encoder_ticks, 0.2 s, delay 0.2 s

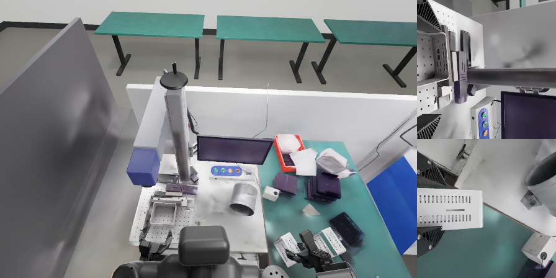R joints -92 -147 106 -146 -45 43 37, 188 -443 179, 42 22 -88, 45 -89 0, 56. L joints 73 9 6 -148 8 -2 -3, 261 226 191, 95 -12 -29, -13 -99 1, 108. Camera -72 -17 1323, 63 2 -77, 5 -100 2
997,372,3254,386,1532,2537,2467,56,2875,2156,2117,369,2134,2022,2014,108

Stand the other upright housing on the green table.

1033,358,3255,495,1590,2422,2554,14,2875,2156,2117,369,2134,2022,2014,108
